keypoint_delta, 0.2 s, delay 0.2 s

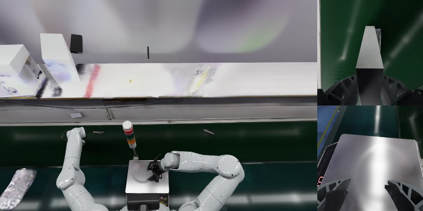R -62 1077 341, -64 76 -6, -9 0 100, 58. L -674 1110 598, -47 85 22, 40 43 -81, 22. Camera 1235, 0 74 67, 100 -1 0

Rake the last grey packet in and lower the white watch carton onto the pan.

R500500500500500504500500495 L488488485509500505532525474
